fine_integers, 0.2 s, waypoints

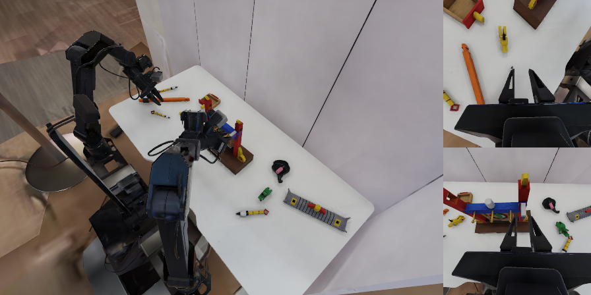R 378 -90 225, 85 2 -53, 3 -100 1, 24. L 332 331 115, 26 -61 -75, -76 -61 23, 31. Camera 30 -471 900, 37 43 -82, 76 -65 0
37803,-9002,22479,-27427,-447,-15115,2395,33225,33065,11495,23450,-10148,7018,3122

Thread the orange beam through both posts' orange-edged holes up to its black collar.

37803,-9002,22481,-27417,-464,-15113,2458,33789,36664,10110,24537,-9922,6942,3220
